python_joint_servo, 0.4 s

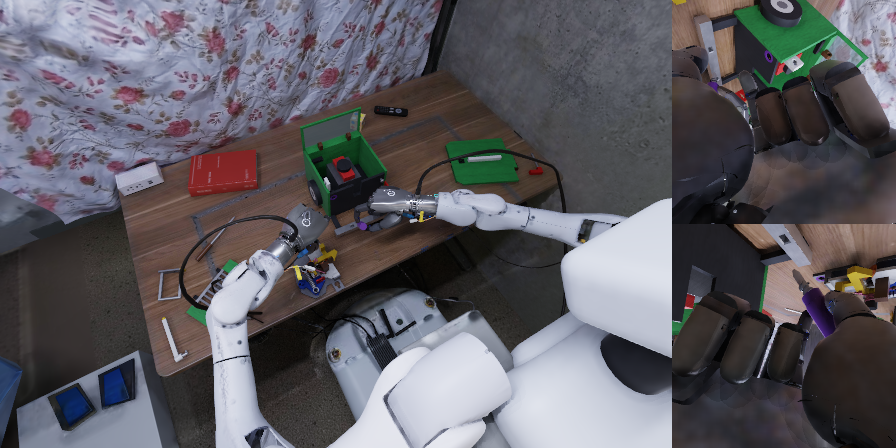R joints -53 -47 -39 -117 -41 5 5, 443 46 113, 18 48 -86, -87 -33 -37, 19, tips -60 -147 230, -60 -177 229, -25 -142 141, -5 -144 132, 11 -151 128. L joints 71 58 -12 -113 59 -49 6, 442 190 179, 39 -16 -91, 67 -63 40, 33, tips -71 143 216, -72 188 220, -35 149 126, -22 154 116, -3 163 109. Camera 30 341 963, 46 -23 -86, -45 -89 0
right.servo_j([-0.922, -0.824, -0.673, -2.050, -0.710, 0.083, 0.084])
right.gripper.move(0.019)
right.move_thumb(-0.060, -0.147, 0.230)
right.move_index(-0.060, -0.177, 0.229)
right.move_middle(-0.025, -0.142, 0.141)
right.move_ring(-0.005, -0.144, 0.132)
right.move_little(0.011, -0.151, 0.128)
left.servo_j([1.235, 1.016, -0.201, -1.971, 1.030, -0.859, 0.109])
left.gripper.move(0.033)
left.move_thumb(-0.071, 0.143, 0.216)
left.move_index(-0.072, 0.188, 0.220)
left.move_middle(-0.035, 0.149, 0.126)
left.move_ring(-0.022, 0.154, 0.116)
left.move_little(-0.003, 0.163, 0.109)

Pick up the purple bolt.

right.servo_j([-1.067, -0.864, -0.600, -2.030, -0.582, 0.084, -0.040])
right.gripper.move(0.000)
left.servo_j([1.162, 0.913, -0.027, -1.955, 1.160, -0.834, 0.227])
left.gripper.move(0.036)
left.move_index(-0.072, 0.187, 0.220)
